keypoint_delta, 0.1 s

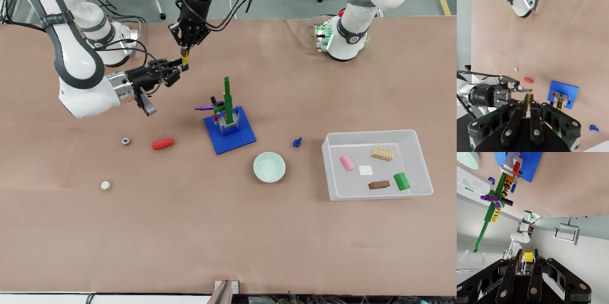R -173 699 558, 81 21 55, -59 32 74, 29. L -156 671 581, -34 89 -30, 78 45 43, 4. Camera 1022, -3 94 35, 100 4 0

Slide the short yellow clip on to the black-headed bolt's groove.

R500500500497501503503499497 L499504499496498497503502501
